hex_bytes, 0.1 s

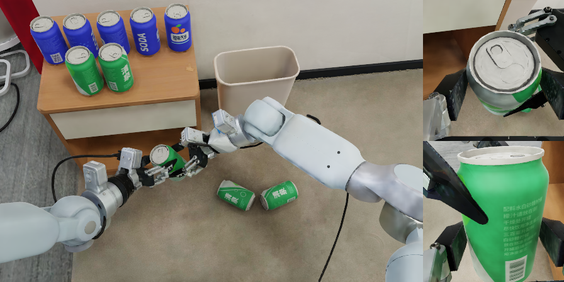R -115 896 455, -81 57 -12, -14 1 99, 65. L -121 858 454, 51 48 72, 86 -33 -39, 66. Camera 1193, 0 86 51, 100 0 0

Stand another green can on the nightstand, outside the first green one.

8227F37E78018037F40128127FD7F3800800800C17
